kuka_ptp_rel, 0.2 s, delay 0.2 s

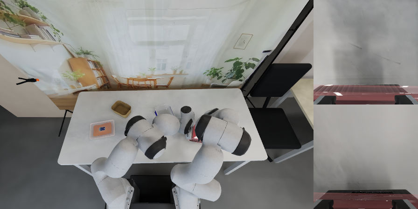R joints -24 13 -8 -144 30 148 89, 378 -440 93, 4 24 -97, -98 21 1, 59. L joints -53 36 3 -109 -29 151 -59, 412 -284 88, -6 -25 -97, 98 -20 0, 58. Camera -148 -40 1255, 57 2 -82, 2 -100 -1

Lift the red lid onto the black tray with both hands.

R: PTP_REL {A1 -0.16, A2 0.89, A3 0.46, A4 -1.72, A5 3.97, A6 2.28, A7 -2.55}
R: GRIP(58.7)
L: PTP_REL {A1 0.50, A2 0.59, A3 -1.21, A4 -1.24, A5 -0.16, A6 1.55, A7 1.96}
L: GRIP(58.6)
